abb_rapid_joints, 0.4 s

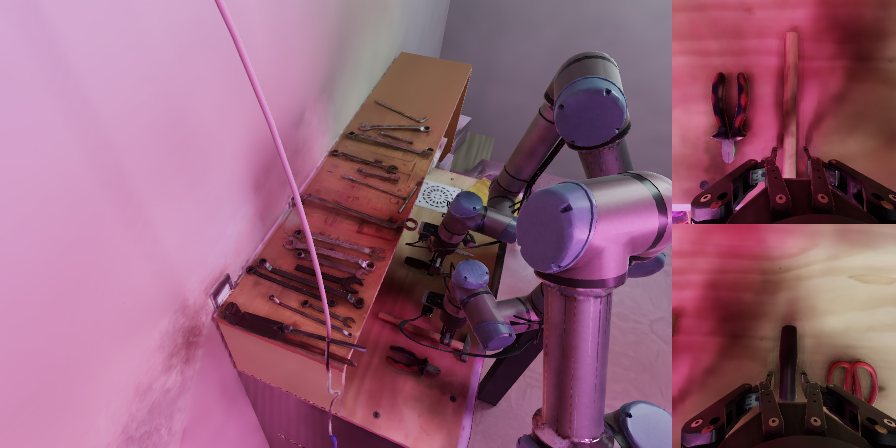R joints 93 -55 136 -180 -90 181, 434 -151 23, 14 1 -99, 5 -100 0, 46. L joints 36 -58 139 -171 -90 127, 338 75 20, 0 1 -100, 0 -100 -1, 42. Camera 405 698 1092, 27 -62 -74, -92 -40 0
T_ROB_R: MoveAbsJ [93.4,-54.5,135.8,-179.5,-90.3,181.2], vmax, fine, tool0;
T_ROB_R: g_MoveTo 45.6;
T_ROB_L: MoveAbsJ [36.2,-57.7,138.5,-171.1,-89.5,126.8], vmax, fine, tool0;
T_ROB_L: g_MoveTo 41.5;

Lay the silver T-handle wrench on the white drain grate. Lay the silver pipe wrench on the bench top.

T_ROB_R: MoveAbsJ [93.3,-57.6,136.5,-177.1,-90.0,179.7], vmax, fine, tool0;
T_ROB_R: g_MoveTo 44.8;
T_ROB_L: MoveAbsJ [36.6,-60.9,138.8,-168.3,-89.6,125.6], vmax, fine, tool0;
T_ROB_L: g_MoveTo 41.4;
